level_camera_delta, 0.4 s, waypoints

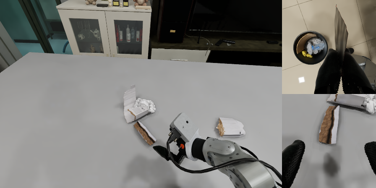R 87 386 202, -60 58 54, 67 0 74, 77. L -370 430 -104, -35 91 22, 31 -11 94, 3. Camera 451, 2 70 72, 100 -3 0

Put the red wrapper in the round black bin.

R500500500500500500501 L493511472488491500497
